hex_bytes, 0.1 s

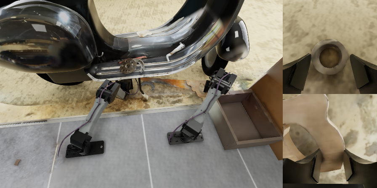R 574 976 670, 21 83 52, 94 -4 -33, 44. L -154 991 756, -20 38 90, 98 1 22, 87. Camera 1023, 0 83 55, 100 0 0

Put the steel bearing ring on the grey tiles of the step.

800800800800800800FFF800800800800800800000
